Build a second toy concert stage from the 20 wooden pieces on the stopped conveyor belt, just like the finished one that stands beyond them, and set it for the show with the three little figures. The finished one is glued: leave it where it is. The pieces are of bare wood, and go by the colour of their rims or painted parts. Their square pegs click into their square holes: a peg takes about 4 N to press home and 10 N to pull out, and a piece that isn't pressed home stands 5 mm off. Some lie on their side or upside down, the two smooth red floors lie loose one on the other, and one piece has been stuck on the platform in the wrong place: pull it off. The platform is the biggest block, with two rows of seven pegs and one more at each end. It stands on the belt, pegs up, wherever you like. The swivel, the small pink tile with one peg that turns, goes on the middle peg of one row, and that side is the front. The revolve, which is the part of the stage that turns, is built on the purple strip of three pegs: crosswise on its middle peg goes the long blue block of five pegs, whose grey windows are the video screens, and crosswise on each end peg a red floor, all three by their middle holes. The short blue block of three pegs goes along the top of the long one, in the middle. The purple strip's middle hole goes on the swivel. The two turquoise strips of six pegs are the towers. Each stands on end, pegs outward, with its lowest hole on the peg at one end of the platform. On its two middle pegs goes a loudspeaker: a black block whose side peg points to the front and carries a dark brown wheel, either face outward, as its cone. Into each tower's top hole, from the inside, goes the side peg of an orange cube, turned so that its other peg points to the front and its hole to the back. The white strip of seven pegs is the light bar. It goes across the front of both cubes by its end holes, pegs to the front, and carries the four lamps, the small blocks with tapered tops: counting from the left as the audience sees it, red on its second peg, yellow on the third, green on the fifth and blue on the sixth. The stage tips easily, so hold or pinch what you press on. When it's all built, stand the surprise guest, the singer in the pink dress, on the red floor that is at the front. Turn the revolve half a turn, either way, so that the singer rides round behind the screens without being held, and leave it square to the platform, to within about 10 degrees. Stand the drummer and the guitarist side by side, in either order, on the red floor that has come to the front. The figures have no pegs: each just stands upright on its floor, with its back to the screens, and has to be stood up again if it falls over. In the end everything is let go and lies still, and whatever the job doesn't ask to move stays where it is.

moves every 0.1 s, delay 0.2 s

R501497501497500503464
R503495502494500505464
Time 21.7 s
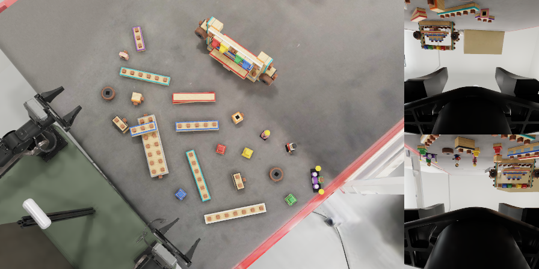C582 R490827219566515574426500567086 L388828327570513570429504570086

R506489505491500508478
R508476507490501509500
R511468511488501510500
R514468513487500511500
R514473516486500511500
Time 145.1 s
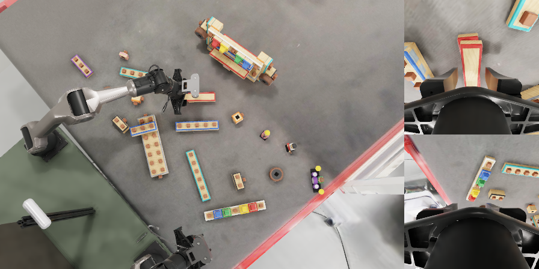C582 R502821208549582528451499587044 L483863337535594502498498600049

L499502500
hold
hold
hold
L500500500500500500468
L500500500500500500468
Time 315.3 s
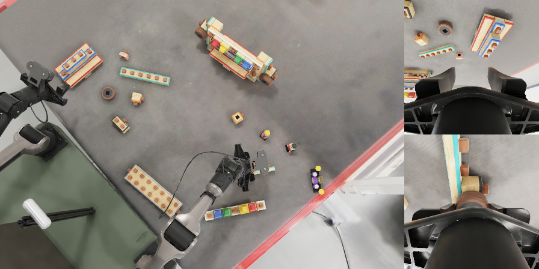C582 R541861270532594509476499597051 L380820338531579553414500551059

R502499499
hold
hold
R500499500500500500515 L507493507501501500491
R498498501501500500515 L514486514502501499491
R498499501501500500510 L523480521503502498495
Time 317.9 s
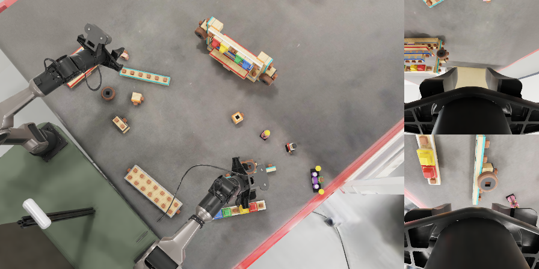C582 R538832256538592514473496596064 L431805365543569559419499559050

R484476473501496499500 L535474503509502493500
R488483481501497500500 L524474502508502493500
R486485481501496500500 L524474500508502493500
R483486478501496500500 L528473499509502492500
R480484472501495499500 L535472498509503492500
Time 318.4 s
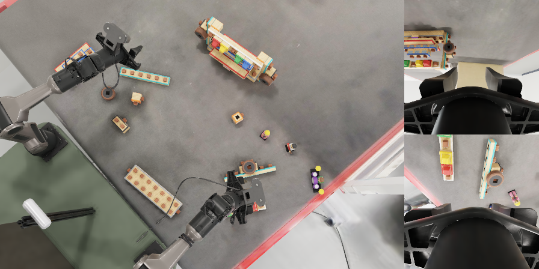C582 R534822246540590517470495595064 L444806367546566560421500561050

R485489482501496500500 L523471498508502493500
R483492482501496500500 L522471496508503492500
R479495479501495500500 L525470494509503492500
R476495474501494499500 L532470492509503491500
R483497483501495500500 L522469494508503492500
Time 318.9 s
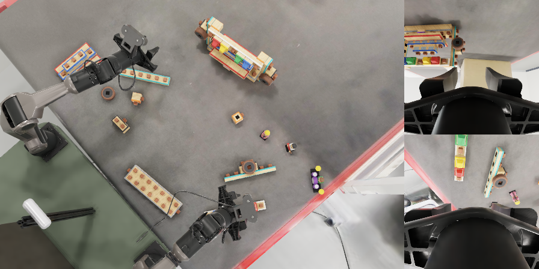C582 R527815234542588520466495594064 L459808366550562560423500564050

R481501485501495500500 L521469492508503492500
R477505483500495500500 L523468490509503491500
R473506478500494499500 L528467488509503490500
R482506487501495500500 L519466490508503491500
R481510488500495500500 L518466489508503491500
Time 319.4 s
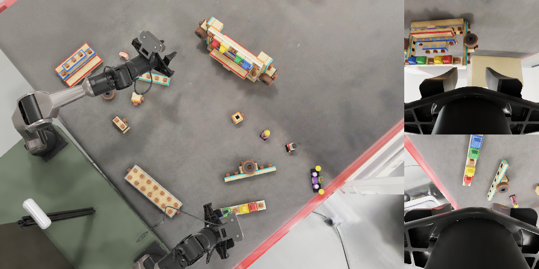C582 R518812222546586523460496592064 L473812363554558560426500567050

R477515487500494500500 L521466487508504491500
R473518483500494499500 L526466485508504490500
R483514492501495500500 L517464487508503491500
R485516496501495500500 L516464485507503491500
R484520496500495500500 L518464483508503491500
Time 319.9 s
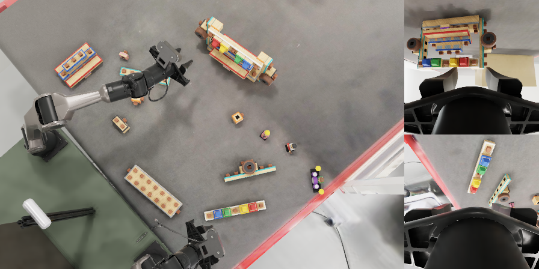C582 R507815211549584525456498590064 L486817358559555559429500570050

R481523494500495500500 L522465482508504490500
R489517500501496501500 L524468478508504490500
R498510506501497502500 L524468476507504490500
R504504511502497502500 L521466477507504490500
R505504512501498503500 L520466477507504490500
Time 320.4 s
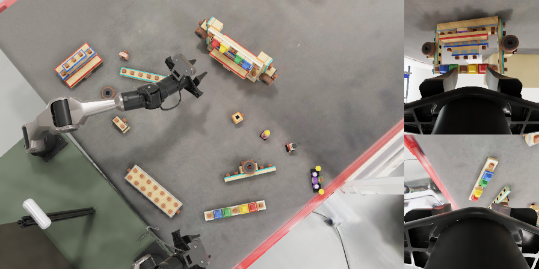C582 R500820205551581527453501588064 L498824350563552557433500574050

R505504512502498503500 L519465476507504490500
R505504512502498503500 L518464477507503490500
R505504511501498503500 L517465476507503490500
R504504507 L516465475507502490500
R502501504 L514464476507502490500
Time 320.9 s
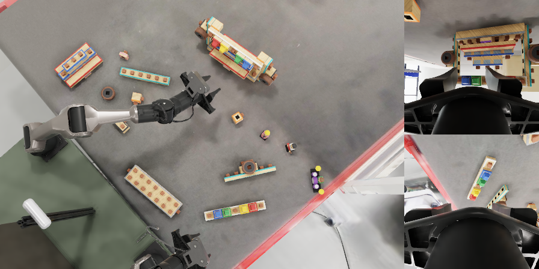C582 R500820207550582529451499587064 L510834339568550554438500578050

R501499502 L513463476507502489500
L512463476507501489500
L512461477507501489500
L511460477507501489500
L508458480507500489500
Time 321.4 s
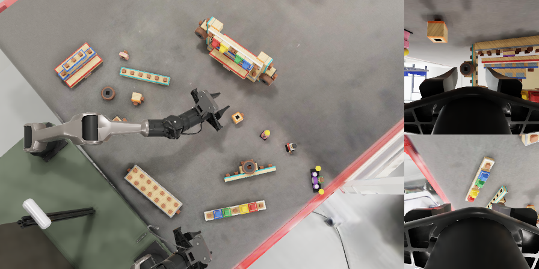C582 R501821208549582529451499587064 L518846326572547551442500582050

L506454485507499489500
L505450489507499489500
L502443497506498489500
L501441500506497489500
L501439503506497489500
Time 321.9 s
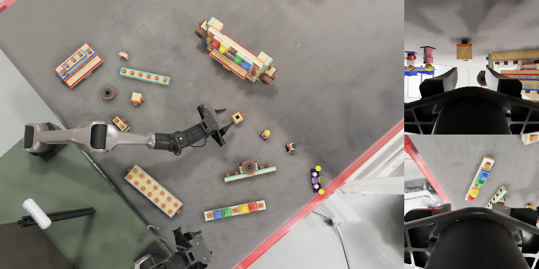C582 R501821208549582529451499587064 L522855315575545548447499585050

L501439503506497489500
L500439503506497489500
L500439503506497489500
L501438502506497489500
L501438503506496490500
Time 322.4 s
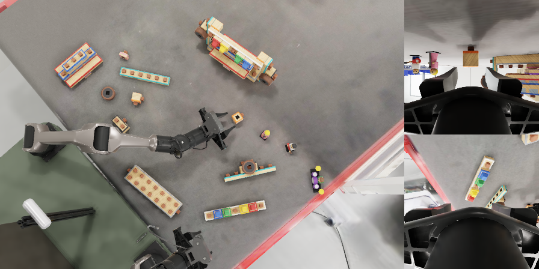C582 R501821208549582529451499587064 L524858313577544547448500586050

L501436504506496490500
L499434507506496490500
L497433510506495490500
L497432511505495490500
L497432511505495490500
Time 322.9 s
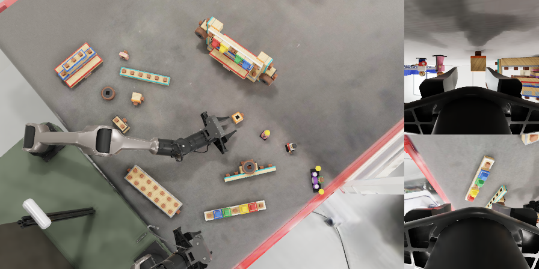C582 R501821208549582529451499587064 L525860310578544545450499587050

L496432512506495490500
L496432512506495490500
L496436511505495491500
L496446509503496492500
L497462506502497494500
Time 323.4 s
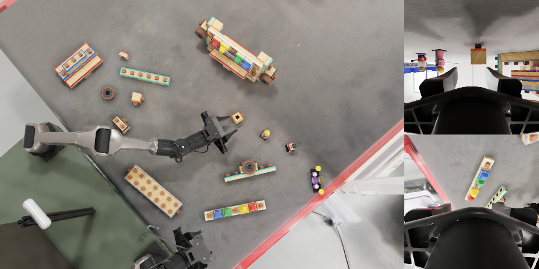C582 R501821208549582529451499587064 L525853311579539548449499586050

L498477503501498497500
L499491502
L500498500
L501498499
L501498499
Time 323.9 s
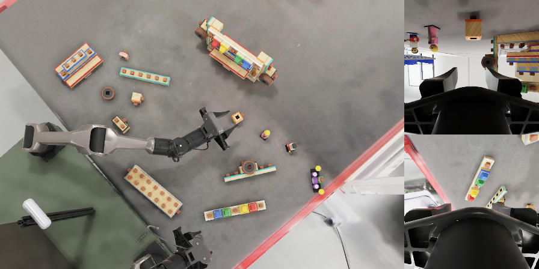C582 R501821208549582529451499587064 L524844313579535551446499584050

L501498499
hold
hold
hold
hold
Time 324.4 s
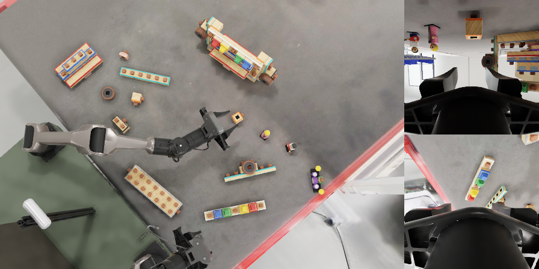C582 R501821208549582529451499587064 L525843313579535551446500584050

hold
L500511502
L500521504500500499500
L501535505
L501546505
L501543504
L504536506
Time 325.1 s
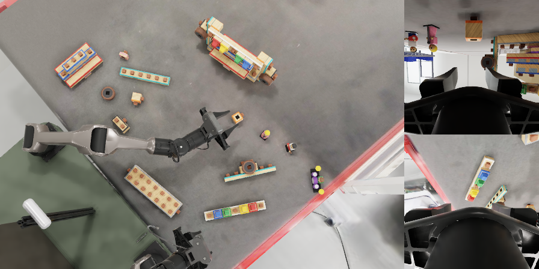C582 R501821208549582529451499587064 L525848313580532551446501584050

L507527508
L508521509
L506515509
L505513508
L505511507
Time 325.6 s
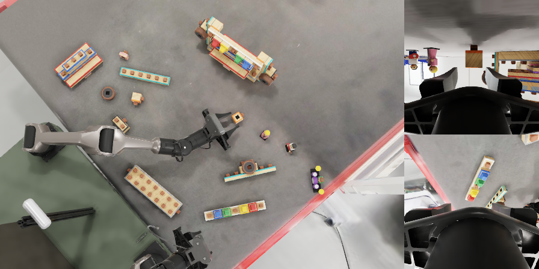C582 R501821208549582529451499587064 L527859315580533550447500585050

L505511506
L504511506
L504510506
L504510506
L503508505
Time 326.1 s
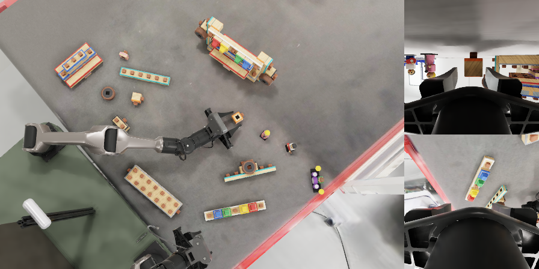C582 R501821208549582529451499587064 L530862316580533551446500584050

L501506504
L500504503
L500503503
L500502503
L500502503
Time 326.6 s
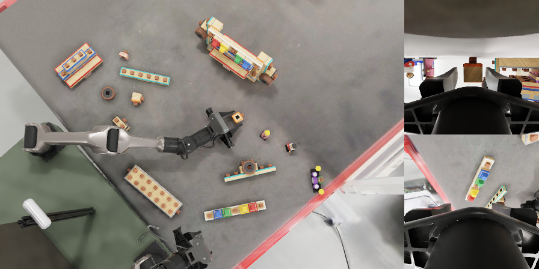C582 R501821208549582529451499587064 L530864317579534551446500584050

L500502502
hold
hold
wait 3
L500500500500500500468
L500500500500500500468
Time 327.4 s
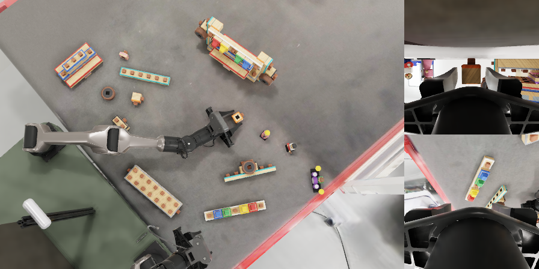C582 R501821208549582529451499587064 L530864318579534551446500584050

L500500500500500500482
L500500500500500500488
L500500500500500500488
L500500500500500500488
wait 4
L500492500
L500484499
L495476504496498500490
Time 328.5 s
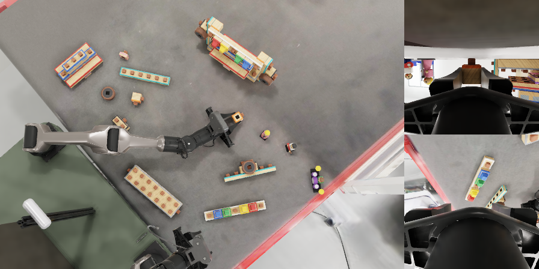C582 R501821208549582529451499587064 L530864318579534551446500584031

L491469508493495500490
L484471514487491500490
L478479519484488502490
L474489520482487504490
L472495518481486505490
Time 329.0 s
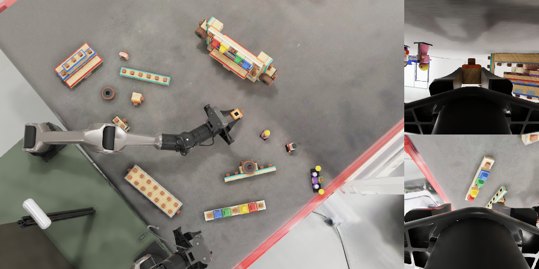C582 R501821208549582529451499587064 L527855320575540552440510579031

L471498514481487505490
L470500510481488505490
L470501506481489505490
L470502503480489505490
L470504500480489505490
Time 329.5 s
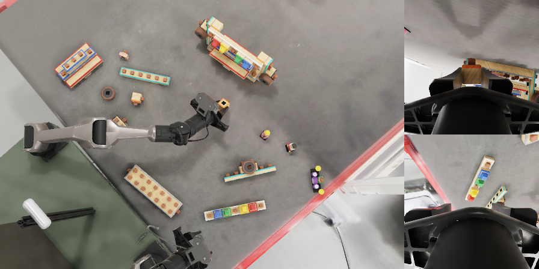C582 R501821208549582529451499587064 L514853327560559554423524559031

L470506497480489505490
L469508494480489505490
L469509492480490505490
L468510490480490505490
L468511488480489505490
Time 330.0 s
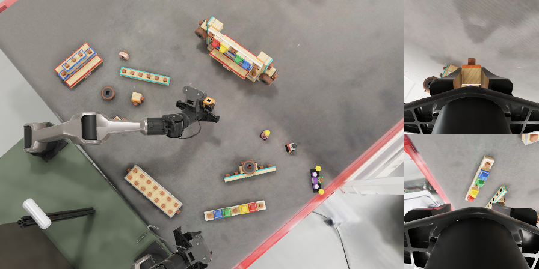C582 R501821208549582529451499587064 L501852327545577545412531535031

L468512485479489505490
L468513483478488505490
L468514481478488505490
L468515480478487505490
L468516477478487505490
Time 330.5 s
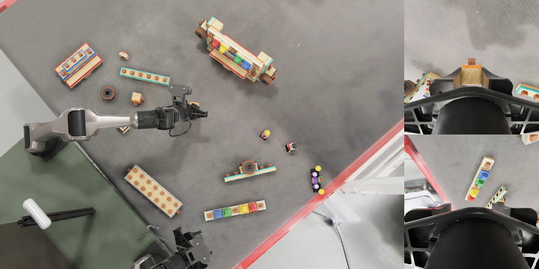C582 R501821208549582529451499587064 L487853323533590529406531511031

L467516475477487506490
L467517473477487506490
L468517471476486506490
L468517469476486506490
L468517468476485507490
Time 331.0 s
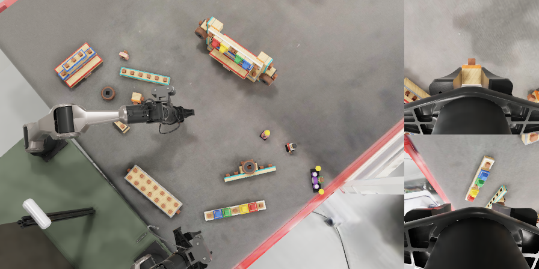C582 R501821208549582529451499587064 L474853315524597509404525487031

L469517467476485508490
L469517465475485508490
L471518466476486508490
L474518468477486508490
L482517475482489507490
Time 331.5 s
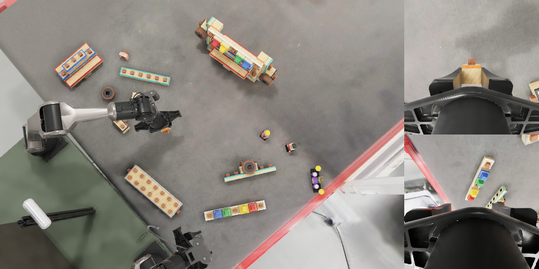C582 R501821208549582529451499587064 L462853305519597487407514466031

L485520478484490506490
L487522479486491506490
L490522482488492506490
L494523486490494505490
L497524489492494504490
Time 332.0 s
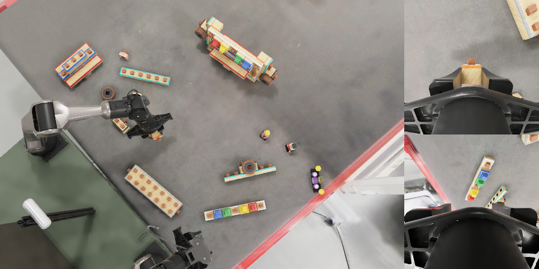C582 R501821208549582529451499587064 L456855299517595475410505457031

L497526489492495504490
L497527489493495504490
L497525489493496505490
L496527490493496505490
L496528490493496505490
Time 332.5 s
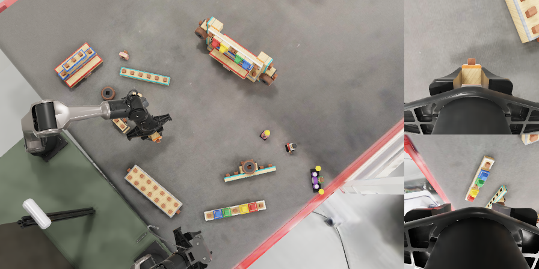C582 R501821208549582529451499587064 L456857299518595474411505455031

L496529490493496505490
L496526490493496505490
L496524490493496505490
L496522490493495505490
L496521490493495505490
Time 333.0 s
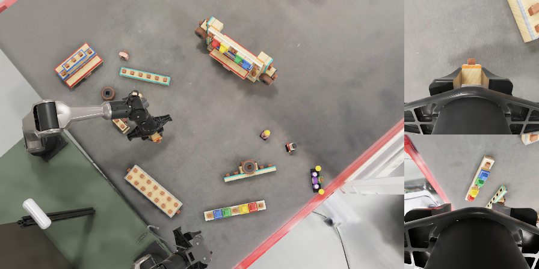C582 R501821208549582529451499587064 L457859299518595474410505456031

L495521490493495506490
L495521490493495506490
L496517492494496505490
L498510495496497503490
L499504497
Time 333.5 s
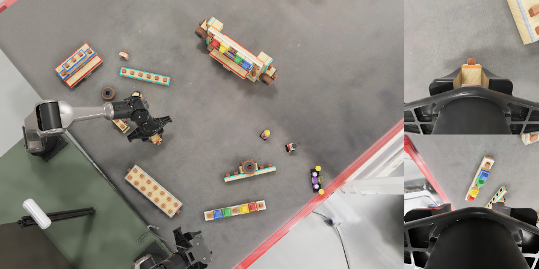C582 R501821208549582529451499587064 L456863297516594471412500453031

hold
hold
hold
hold
R507498509500497498485 L500500500500501500515
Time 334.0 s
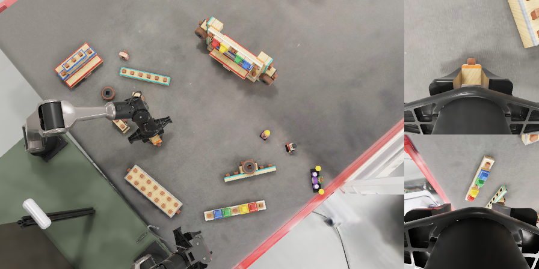C582 R501821208549582529451499587064 L456864297516594469413499451031

R515495518500494496485 L500500501500501500515
R522494529500491494492 L500500501500501500510
R526494536500488492500
R525494535501489492500
R524495536500489491500 L499494501
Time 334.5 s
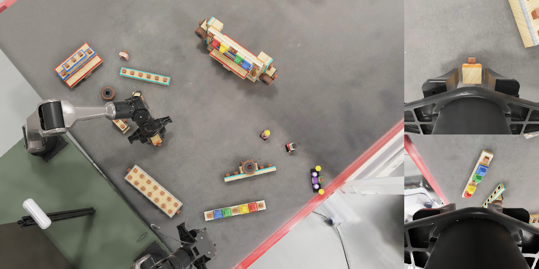C582 R506821215548581532445500583050 L456864297516594469413499451045

R522496539501488491500 L499489502
R522497540501488490500 L499484502
R523496540501489488500 L499475504
R523493541502491486500 L498468506
R523491540503492485500 L497466508502500498500
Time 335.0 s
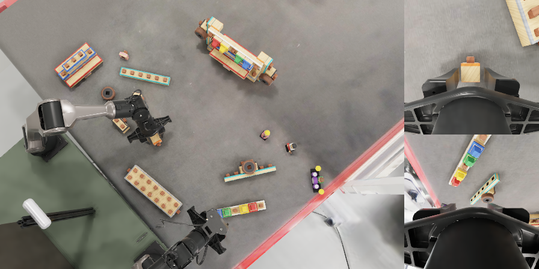C582 R516824230548579537433506574050 L455862297515594468412497452045

R521486538506493484500 L489467516505503498500
R519480536508494482500 L482468523508505498500
R517475534510494482500 L478470528509507498500
R510473534512493483500 L477472531511508497500
R503472535513490485500 L476475532512509496500
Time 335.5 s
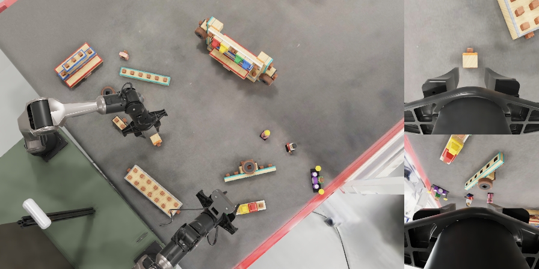C582 R525824245558569544429516568050 L451850303516595473411502455045

R498472535514489486500 L474478533513509496500
R495478524510491490500 L481486523509507498500
R491479522510491492500 L484489521509506498500
R487478524510490492500 L484489521509506498500
R484476528512488492500 L482487525511507497500
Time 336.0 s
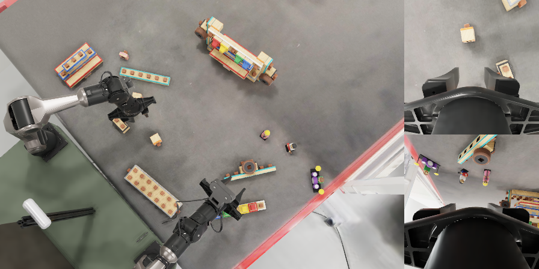C582 R527819256561555557425518563050 L443841314519597483407512465045

R483474529513487492500 L481486527512507497500
R481477528512487493500 L477485529514508497500
R480479528510486493500 L474484531515509497500
R479481526510487494500 L473483531516509498500
R475483527510485496500 L471484531516510499500
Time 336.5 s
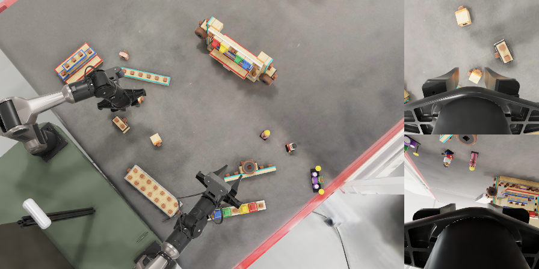C582 R524816267555546570417517553050 L435834323523597494405521476045

R470483529509484497500 L469485530517510500500
R469484528509483498500 L470487529516510500500
R465487526508483500500 L468487527516511501500
R462488526507482501500 L466488527517511502500
R464489522506483502500 L468489524517510503500
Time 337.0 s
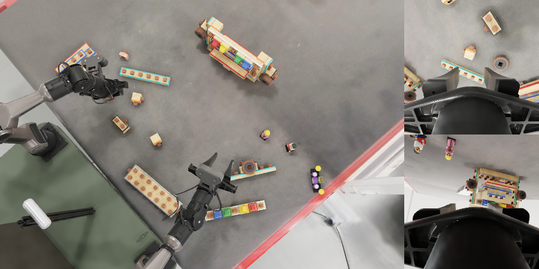C582 R515818278540542582408516537050 L422826332525596508404526493045

R462493520505483503500 L466491522517511504500
R460496519505483503500 L464492521517511505500
R463496516504485503500 L466494520516511505500
R463499514503485503500 L465495517515511506500
R461503512502485504500 L464497515515512507500
